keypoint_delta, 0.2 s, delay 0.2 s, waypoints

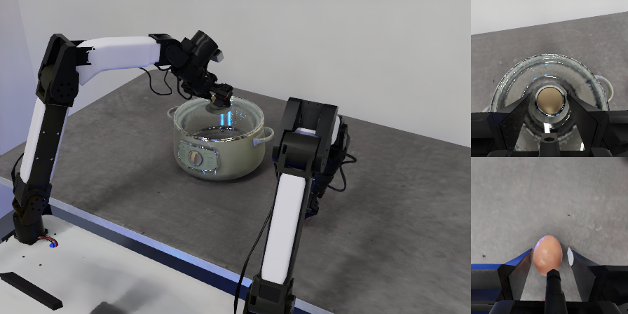R 154 825 1018, -30 95 7, 28 2 96, 56. L -44 659 1269, 42 77 48, 75 0 -66, 61. Camera 842, 0 55 84, 100 0 0

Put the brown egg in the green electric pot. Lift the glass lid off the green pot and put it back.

R500500499508501528493500475 L501500500479501518519501482
